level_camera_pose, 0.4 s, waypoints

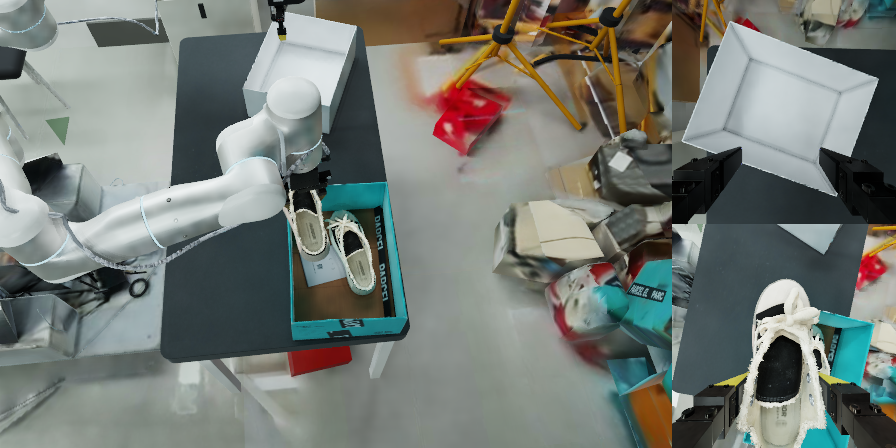R -74 1081 620, -1 100 0, 96 1 28, 67. L -166 1134 1276, 2 100 -2, 9 -2 -100, 84. Camera 1392, 0 89 46, 100 0 0
R482770405499600500596501528067 L458784569502600498509498400084

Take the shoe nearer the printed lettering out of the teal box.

R462749435500600500599500512026
